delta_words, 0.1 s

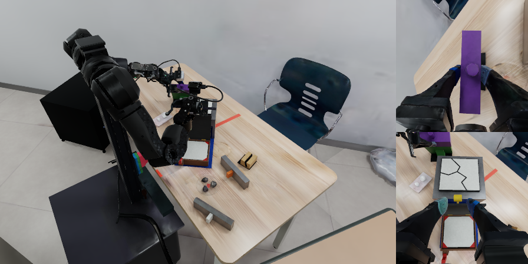R -10 632 826, 7 64 77, 100 0 -10, 35. L -84 712 1105, 67 66 34, -5 50 -87, 32. Camera 825, 0 68 73, 100 0 0

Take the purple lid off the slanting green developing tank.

R right 0 open 1 L right 1 up 2 tipaway 0 close 32
